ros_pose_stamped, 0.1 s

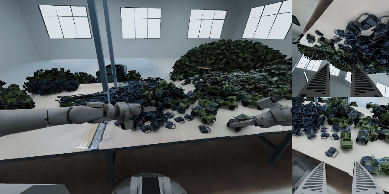R 315 -518 149, 62 36 -70, 51 -86 0, 84. L 377 5 204, 64 -68 -35, 59 73 -34, 68. Base. Camera -241 26 605, 89 0 -46, 0 -100 0
right_pose: {position: {x: 0.3147, y: -0.5176, z: 0.1486}, orientation: {x: -0.889, y: -0.243, z: -0.376, w: 0.101}}
right_gripper: {position: 0.0841}
left_pose: {position: {x: 0.3774, y: 0.0052, z: 0.2041}, orientation: {x: 0.180, y: 0.802, z: -0.319, w: 0.473}}
left_gripper: {position: 0.0675}
base: {forward: 0.0000, left: 0.0000, turn_left: 0.000}

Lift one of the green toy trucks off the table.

right_pose: {position: {x: 0.3146, y: -0.5179, z: 0.1485}, orientation: {x: -0.889, y: -0.242, z: -0.376, w: 0.101}}
right_gripper: {position: 0.0838}
left_pose: {position: {x: 0.3774, y: 0.0051, z: 0.2042}, orientation: {x: 0.180, y: 0.802, z: -0.319, w: 0.473}}
left_gripper: {position: 0.0672}
base: {forward: 0.0093, left: 0.0031, turn_left: -0.004}
